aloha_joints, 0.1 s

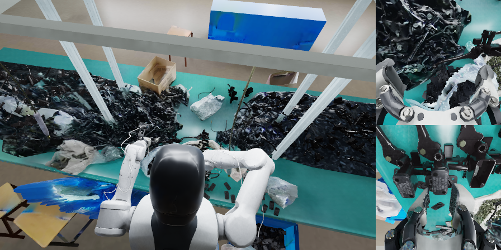R joints -158 66 130 -100 -1 -7 47, 359 -148 90, -1 0 -100, 98 -18 -1, 34. L joints 70 -76 -85 -105 73 1 -61, 554 243 223, 79 -12 -60, -15 -99 0, 120. Camera -102 -49 1362, 56 3 -83, 7 -100 1
[1.223, -1.330, -1.475, -1.836, 1.266, 0.011, -1.066, 1.00, -2.755, 1.152, 2.262, -1.754, -0.017, -0.123, 0.818, 0.28]

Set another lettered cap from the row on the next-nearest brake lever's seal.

[1.223, -1.330, -1.475, -1.836, 1.266, 0.011, -1.066, 1.00, -2.654, 1.089, 2.266, -1.873, -0.002, -0.116, 0.852, 0.41]
